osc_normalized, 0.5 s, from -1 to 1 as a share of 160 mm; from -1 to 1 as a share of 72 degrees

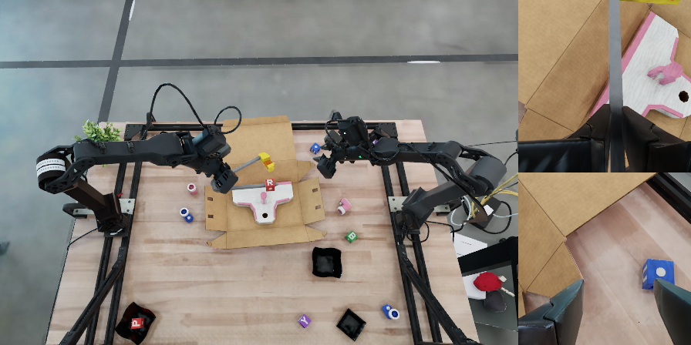R 223 -197 76, 36 58 -73, 84 -54 -2, 47. L 124 101 142, 13 -52 -84, -80 -55 22, 9. Camera -305 10 1041, 43 0 -90, -1 -100 0

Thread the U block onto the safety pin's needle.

[0.158, -0.145, -0.115, 0.055, -0.059, -0.097, -0.20, 0.000, 0.000, 0.000, 0.000, 0.000, 0.000, 1.00]
